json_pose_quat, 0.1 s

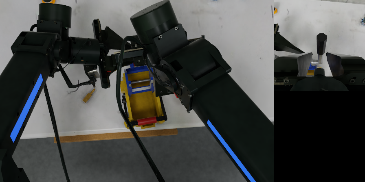R 503 -9 217, 55 9 -83, 16 -99 0, 31. L 492 38 171, 8 -91 -42, -97 -16 16, 30. Camera 261 33 759, 24 -1 -97, -2 -100 0
{"right": {"position": [0.503, -0.009, 0.217], "rotation": [0.023, -0.953, -0.074, -0.293], "gripper": 0.031}, "left": {"position": [0.492, 0.038, 0.171], "rotation": [0.400, 0.669, -0.511, 0.363], "gripper": 0.030}}

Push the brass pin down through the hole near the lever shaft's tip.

{"right": {"position": [0.502, -0.010, 0.217], "rotation": [0.018, -0.953, -0.075, -0.292], "gripper": 0.032}, "left": {"position": [0.492, 0.039, 0.173], "rotation": [0.401, 0.667, -0.511, 0.364]}}
